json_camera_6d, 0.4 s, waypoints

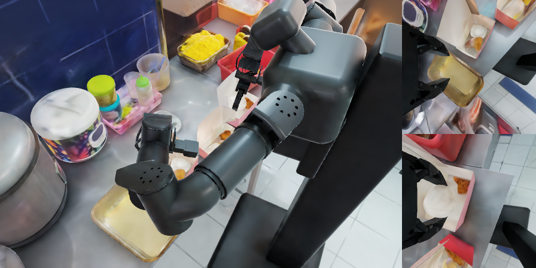R 175 -143 1487, -16 60 78, -34 71 -61, 88. L -166 159 1061, -18 67 72, 1 73 -68, 67. Camera 1132, 0 -63 -78
{"right": {"position": [0.175, -0.143, 1.487], "rotation": [0.928, 0.360, -0.092, -0.338, 0.713, -0.614], "gripper": 0.088}, "left": {"position": [-0.166, 0.159, 1.061], "rotation": [0.984, 0.110, 0.140, 0.015, 0.733, -0.680], "gripper": 0.067}}

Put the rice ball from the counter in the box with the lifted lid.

{"right": {"position": [0.171, -0.133, 1.505], "rotation": [0.928, 0.359, -0.096, -0.339, 0.714, -0.613], "gripper": 0.082}, "left": {"position": [-0.167, 0.159, 1.061], "rotation": [0.984, 0.113, 0.137, 0.012, 0.729, -0.685], "gripper": 0.067}}
